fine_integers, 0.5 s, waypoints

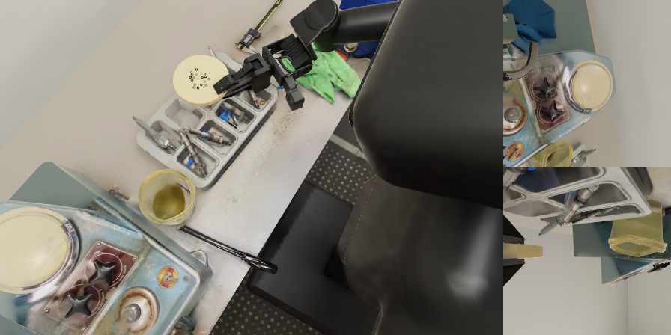R 408 -161 107, 57 82 -1, 0 1 100, 14. L 256 432 316, 77 -31 -56, -38 -93 -1, 107. Camera 164 143 726, 13 -26 -96, -88 -47 0
40784,-16133,10702,5809,18842,18724,1430,25568,43175,31626,25868,-5179,13681,10660

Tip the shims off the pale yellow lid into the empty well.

40814,-16072,9949,5788,19463,17984,0,25569,43175,31626,25868,-5179,13681,10660
